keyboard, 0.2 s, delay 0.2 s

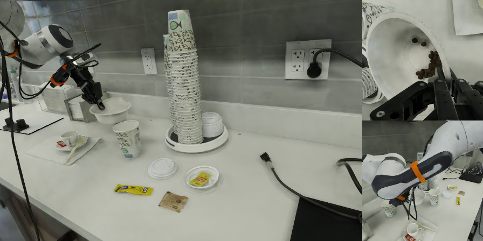R -354 283 878, 41 87 -28, -71 50 50, 10. Camera 417, -5 39 92, 99 12 0

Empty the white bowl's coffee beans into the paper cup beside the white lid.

> x1
